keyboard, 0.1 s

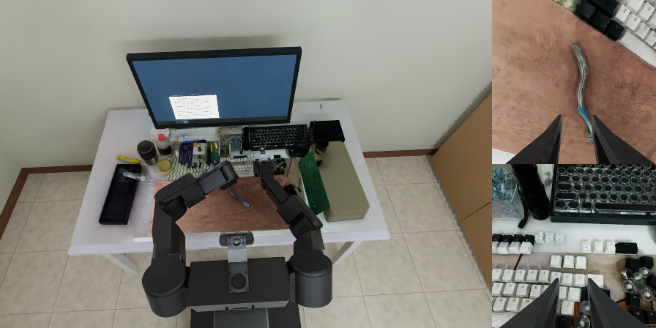R 66 1230 818, -6 68 73, 100 -2 9, 29. L -101 1213 670, 4 100 6, 84 -7 54, 30. Camera 1294, -1 84 55, 100 1 0

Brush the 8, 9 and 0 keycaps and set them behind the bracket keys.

R> r1 w1 L> z2
